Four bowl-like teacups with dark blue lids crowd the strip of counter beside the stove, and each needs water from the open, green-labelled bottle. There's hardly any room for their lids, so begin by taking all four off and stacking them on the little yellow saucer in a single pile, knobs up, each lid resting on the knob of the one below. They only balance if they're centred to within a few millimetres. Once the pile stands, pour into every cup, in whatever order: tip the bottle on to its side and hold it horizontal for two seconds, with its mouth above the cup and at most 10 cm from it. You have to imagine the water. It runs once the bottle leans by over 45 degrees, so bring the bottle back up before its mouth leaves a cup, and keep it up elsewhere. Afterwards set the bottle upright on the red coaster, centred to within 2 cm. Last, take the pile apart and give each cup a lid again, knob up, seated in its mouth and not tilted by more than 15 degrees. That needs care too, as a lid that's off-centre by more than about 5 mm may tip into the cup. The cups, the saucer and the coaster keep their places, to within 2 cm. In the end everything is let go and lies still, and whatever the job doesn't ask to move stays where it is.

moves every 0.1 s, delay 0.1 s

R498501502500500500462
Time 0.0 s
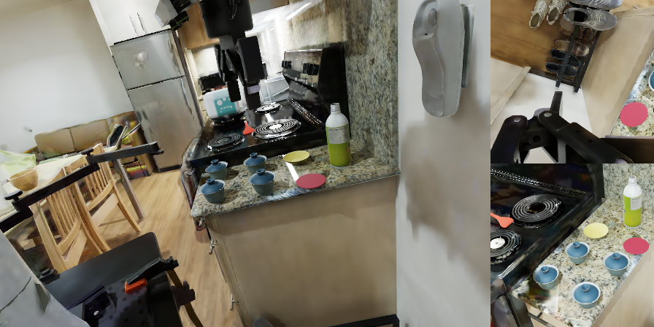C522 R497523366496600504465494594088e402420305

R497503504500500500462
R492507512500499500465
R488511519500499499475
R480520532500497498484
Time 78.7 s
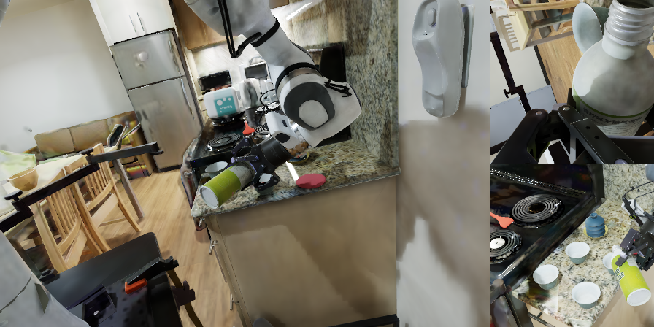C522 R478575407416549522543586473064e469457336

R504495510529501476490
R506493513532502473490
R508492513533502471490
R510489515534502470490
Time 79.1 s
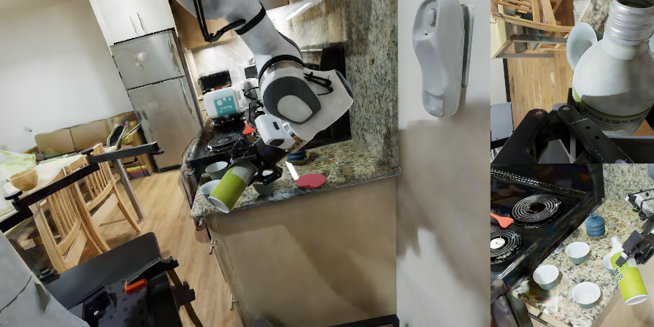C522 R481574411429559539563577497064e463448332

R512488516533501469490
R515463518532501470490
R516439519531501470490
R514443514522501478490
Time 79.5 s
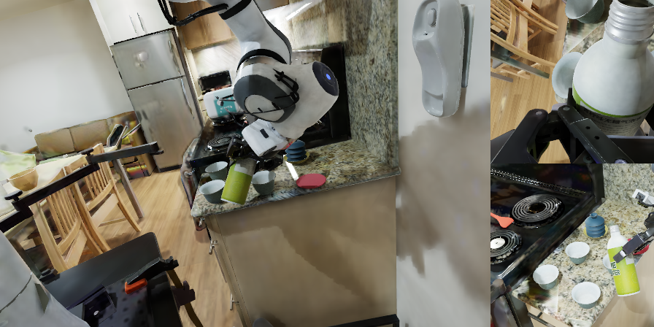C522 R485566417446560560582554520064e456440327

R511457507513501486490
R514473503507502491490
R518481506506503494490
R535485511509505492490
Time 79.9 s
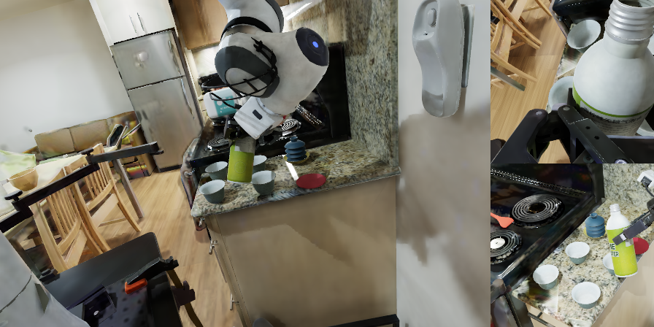C522 R488555417454560566588541525064e449434324

R551486515512507489490
R564491519515508486490
R571497521516509485490
R574508523517509485490
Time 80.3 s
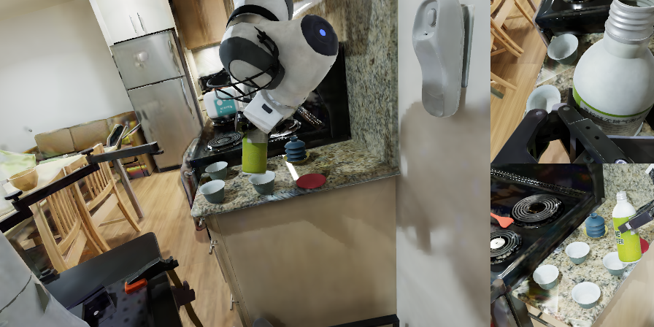C522 R501550419465557574594527523064e450434323

R574518524517508485490
R571529523517508486490
R568536523517508486490
R556540520514507489490
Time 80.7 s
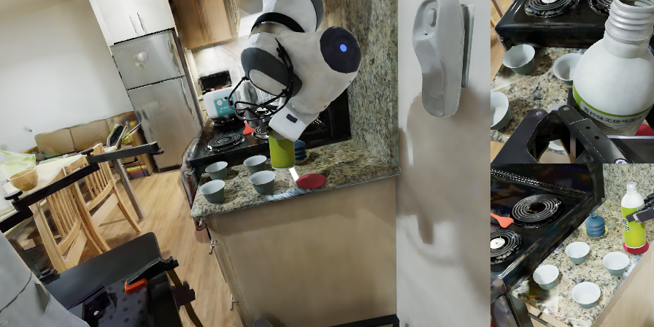C522 R518555423479550584598509520064e459441322

R546541518512506492490
R534536516508505495490
R527531514506504497490
R521523513504504498490
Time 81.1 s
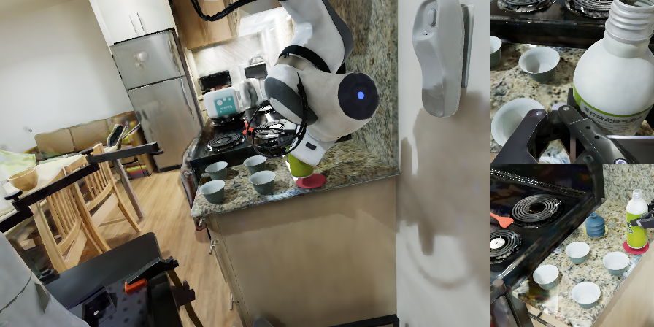C522 R526565425484544588598501518064e468450323

R518518511503503499490
R515514510502503499490
R514512509502503499490
R513511509501503499490
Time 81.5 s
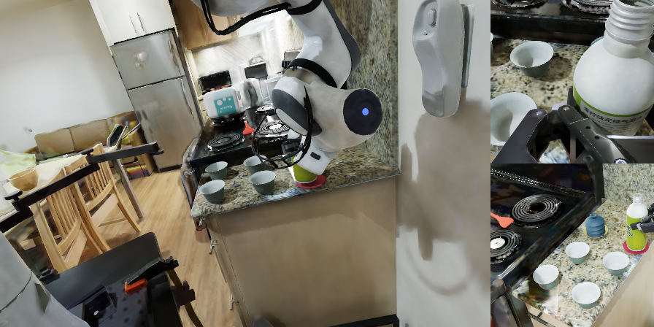C522 R527568425484543589598501517064e471453323

R512511508501503500490
R512509508501503500490
R511508508501503500490
R511508508501503500490
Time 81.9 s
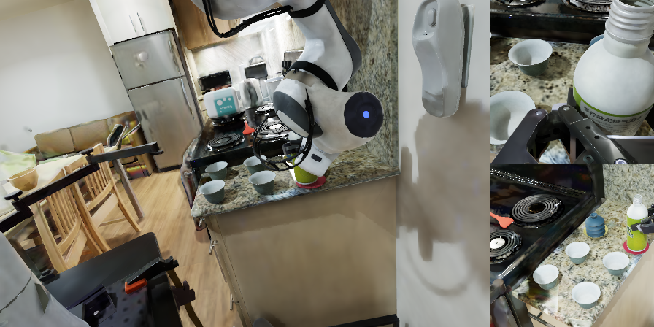C522 R527569425484543589599501517064e471454323

R511507508501503500490
R511507508501503500490
R509507508501503500490
R506505507
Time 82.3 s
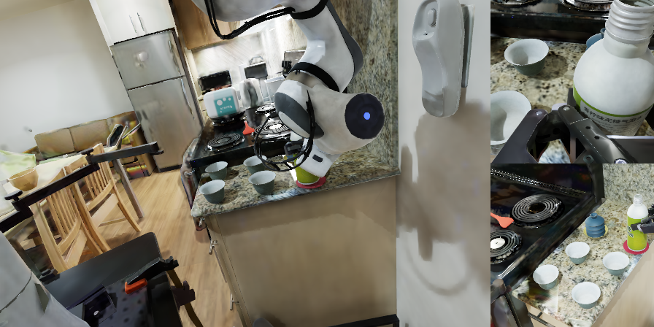C522 R529570426486543589599501515064e472455323

R503503505
R502501502
R501499500
R500498499
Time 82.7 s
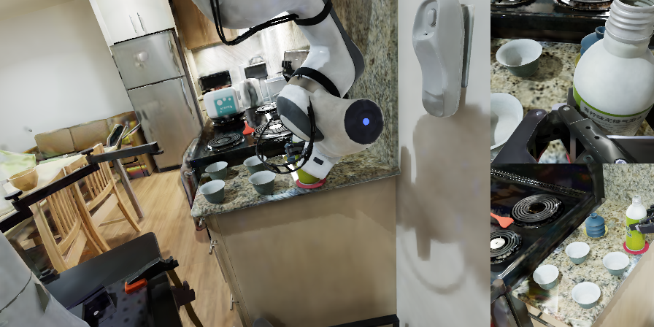C522 R530571428487543590599501514064e473457324

R499498499
R498498498
R498498498
R498498498
R498498498
R498498498
R498498498
R498498498500500500525
R498499498500500500525
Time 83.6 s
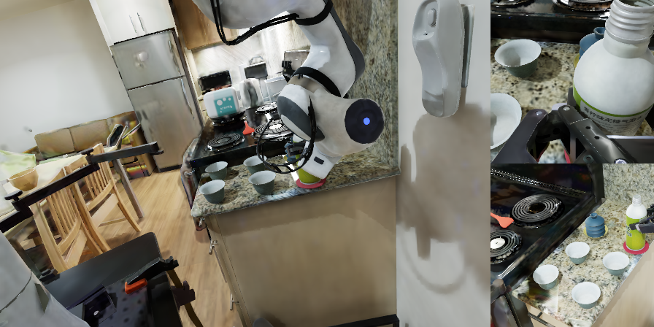C522 R531571428487543590599500514064e473457324

R498499498500500500525
R497500498500499500517
R497500498500499500509
R498501499
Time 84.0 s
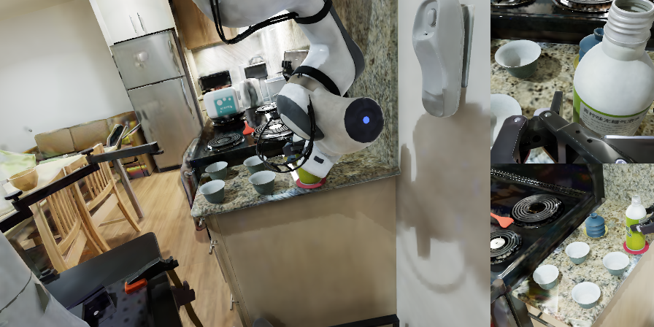C522 R530571428487543590599500514088e473457324

hold
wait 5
R500499497
R500497494
R501493486
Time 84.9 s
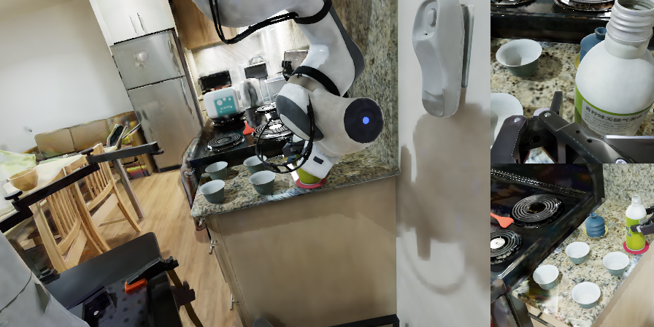C522 R531571427487543590599500514088e473456323

R502489478
R499479464
R496470454
R475463456
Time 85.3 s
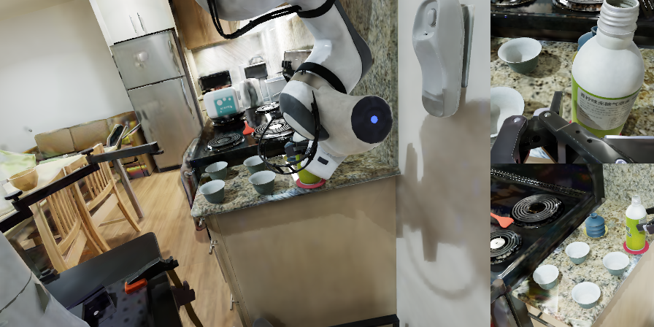C522 R532567420488542590599500514088e470452320

R455459462
R434464478497497499462
R422468492496496497462
R417474508492492493465
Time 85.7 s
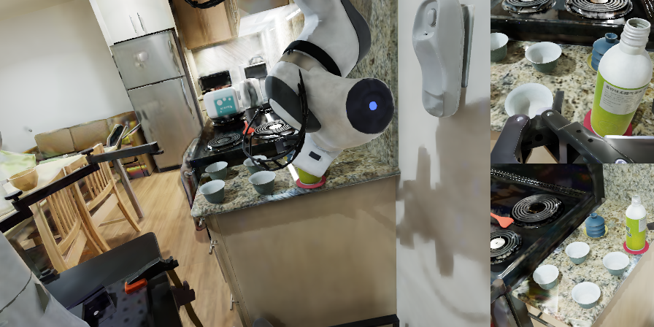C522 R520558411485542589599500516076e460441317

R418479517488488489475
R429487530482483483484
R439492542479479478494
R466499554476475475500
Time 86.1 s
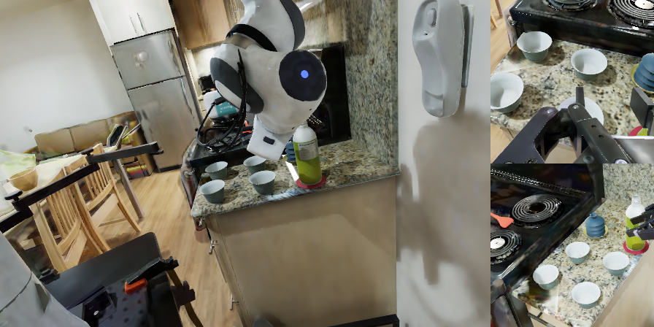C522 R497554419477555580594490533050e447432322

R490504563475474475500
R522509566476474475500
R545514568478475475500
R563523565479475476500
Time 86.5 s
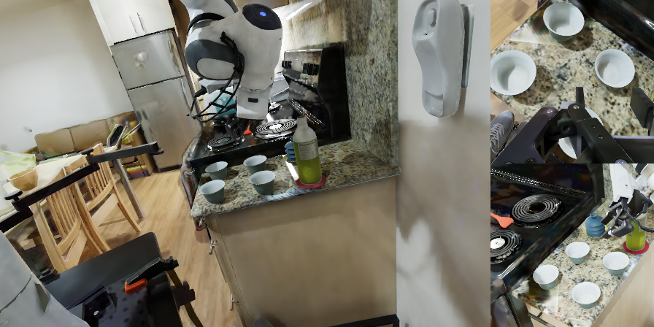C522 R492553434475580554574480564050e443433332

R571531563479475477500
R573537562478475478500
R572540561477474478500
R568542558477474478500
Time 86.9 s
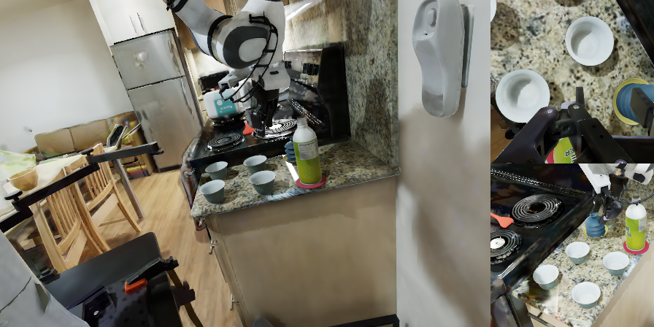C522 R510560447486595529547481586050e450446346

R564543555477474478500
R552543548479477480500
R542541541482480481500
R530534533487485485500
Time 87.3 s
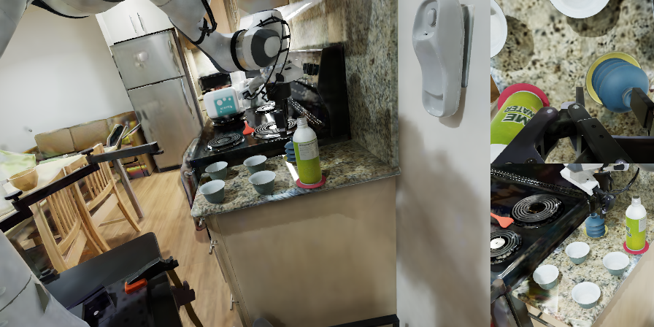C522 R523570458502600506522494597050e454464362

R521527525490488489500
R514517518494493493500
R511510514497495496500
R508507509498497498500
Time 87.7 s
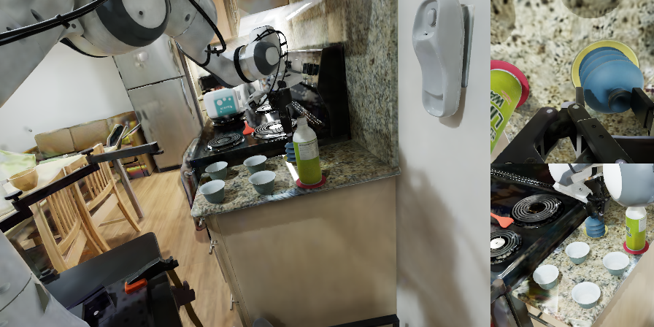C522 R526576463510600500513499599050e454475369

R506507507498498498500
R505506506
R504506506
R503506506
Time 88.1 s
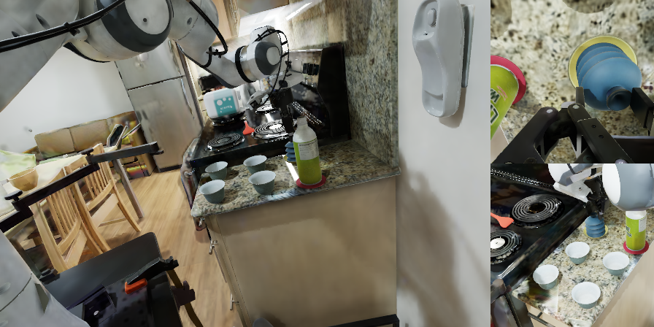C522 R528576463510599500513499599050e454477370

R502506506
R502506505
R502506504
R502505502
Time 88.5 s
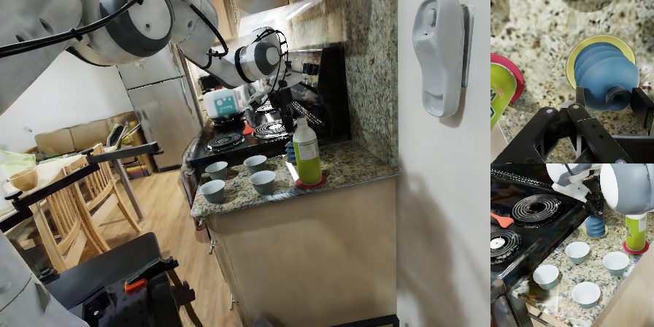C522 R528576465512599499512500599050e454479370

R502505500
R501504498
R500503496
R499502496
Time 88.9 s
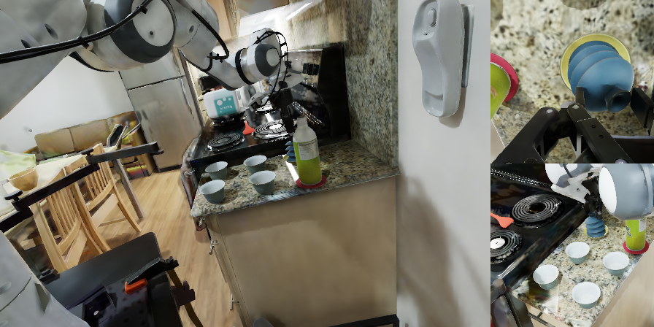C522 R528578465512599498512501599051e454481371

R500497500
R500491502
R500491502
R499491502
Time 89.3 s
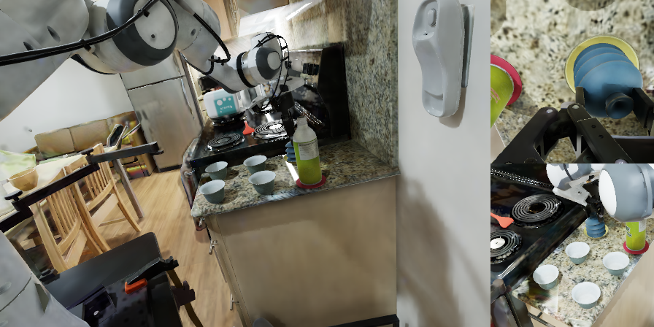C522 R528579464512599497512501599051e454482371

R499492501
R499488501
R498485500
R497482499
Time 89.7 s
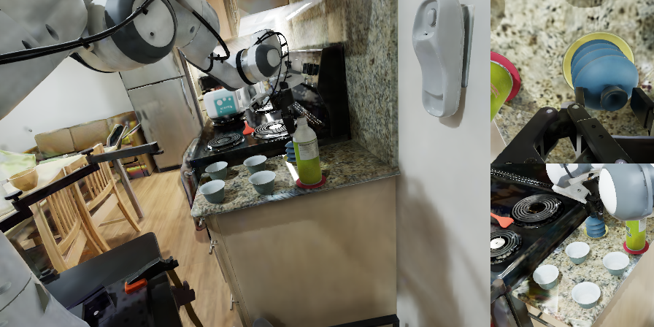C522 R529576465513599498512500599051e454480371

R496481498
R496485498
R496490498
R496495501
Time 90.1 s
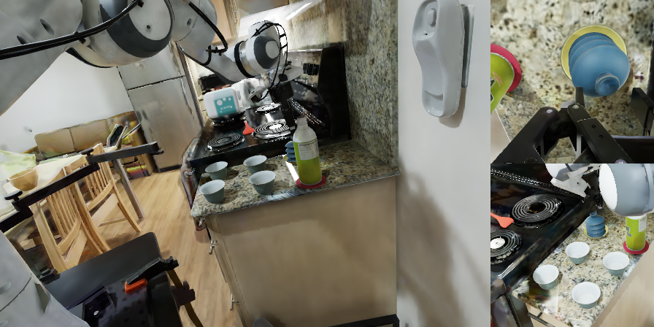C522 R530571465513599499512500599051e453478371

R497498503
R499501505
R500504507
R501507508
